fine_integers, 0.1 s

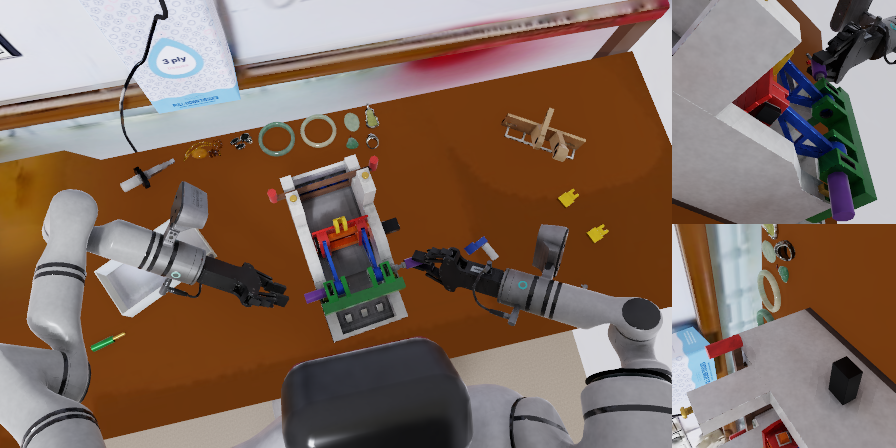R 243 -167 115, 53 77 -36, -49 -6 -87, 16. L 241 76 131, -42 -76 -50, -70 -8 71, 24. Camera 118 7 975, 25 -6 -97, -22 -97 0
24291,-16683,11528,-17069,9179,-1515,1563,24051,7631,13080,17726,-11128,720,2441

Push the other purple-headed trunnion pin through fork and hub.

24212,-16012,11523,-17050,9180,-1516,0,24052,7628,13052,17731,-11132,718,2439
